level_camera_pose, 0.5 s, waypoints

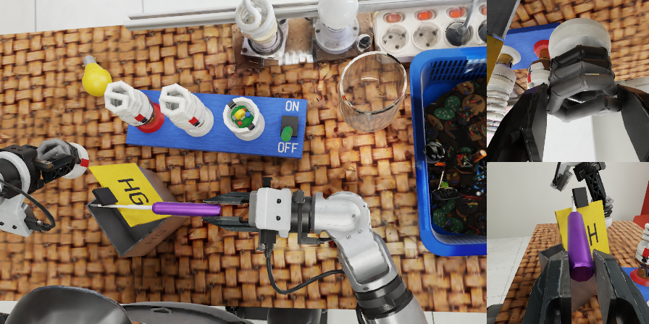R -165 659 39, -100 -2 5, 5 1 100, 18. L -407 670 122, 10 91 41, -97 0 25, 52. Camera 853, -18 97 15, 98 18 0
R459665260400498505505501600018 L398667281510591541403500525052

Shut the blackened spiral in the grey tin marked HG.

R461665260401492508507501600003 L398667281511591541403500525040
